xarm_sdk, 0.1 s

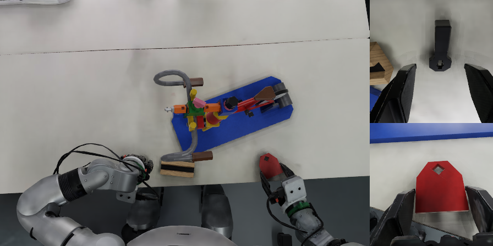R 177 -230 28, 76 34 -55, 41 -91 1, 52. L 194 124 21, 25 -4 -97, 23 97 1, 46. Camera 176 -7 862, 15 2 -99, 3 -100 -1
right.set_servo_cartesian([177.1, -229.7, 28.5, 179.3, -56.6, 24.7])
right.set_gripper_position(541)
left.set_servo_cartesian([193.8, 123.5, 21.5, 179.1, 14.9, 166.7])
left.set_gripper_position(488)

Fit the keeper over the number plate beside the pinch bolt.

right.set_servo_cartesian([177.0, -229.7, 28.4, 179.3, -56.6, 24.7])
right.set_gripper_position(107)
left.set_servo_cartesian([195.0, 123.8, 15.0, 179.0, 15.0, 166.5])
left.set_gripper_position(492)
